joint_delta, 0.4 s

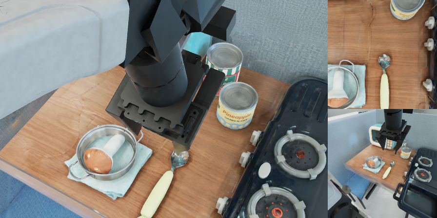R joints -9 84 72 -59 -3 -9, 279 -43 156, 32 1 -95, 1 -100 -1, 60. Camera 44 -185 588, 52 29 -80, 49 -87 0

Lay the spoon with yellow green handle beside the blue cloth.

R505521520459511509499
